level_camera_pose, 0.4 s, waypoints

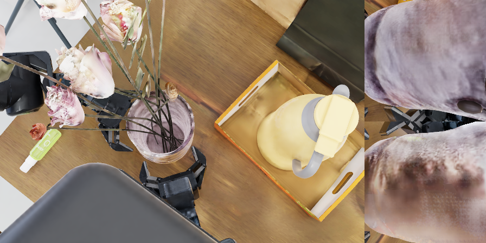R -33 815 85, -27 38 88, 96 0 29, 107. L -78 819 131, 81 39 -44, -48 0 -88, 107. Camera 902, 0 98 19, 100 0 0
R492704271473538588596500529107 L481705283581539456452500412107

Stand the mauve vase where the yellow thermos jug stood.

R499702253470539587594500533106 L444700289588539473470500405106
